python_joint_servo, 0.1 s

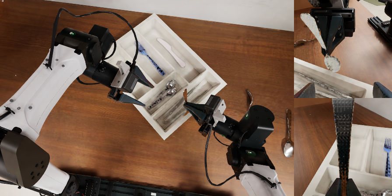R joints 0 75 27 20 -63 -25, 299 -100 190, 42 88 -21, 90 -43 0, 6. L joints -13 106 91 -82 69 103, 296 30 253, -24 -91 -34, -96 28 -7, 54. Camera 152 6 747, 26 4 -96, 15 -99 0
right.servo_j([-0.007, 1.301, 0.477, 0.350, -1.095, -0.434])
right.gripper.move(0.006)
left.servo_j([-0.218, 1.857, 1.596, -1.430, 1.207, 1.801])
left.gripper.move(0.054)

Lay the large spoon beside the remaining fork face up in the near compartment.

right.servo_j([0.117, 1.366, 0.371, 0.883, -1.158, -0.098])
right.gripper.move(0.000)
left.servo_j([-0.273, 1.796, 1.474, -1.220, 1.372, 1.584])
